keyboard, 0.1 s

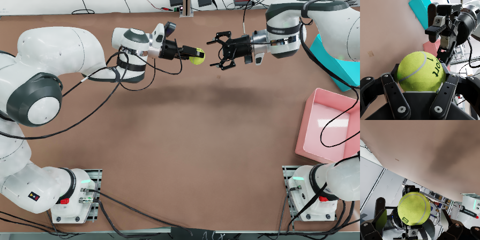R 102 776 559, -94 35 0, 15 40 -90, 88. L 65 786 555, 94 35 0, 32 -85 -42, 69. Camera 1024, -2 95 33, 100 2 0

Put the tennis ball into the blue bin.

L> x40
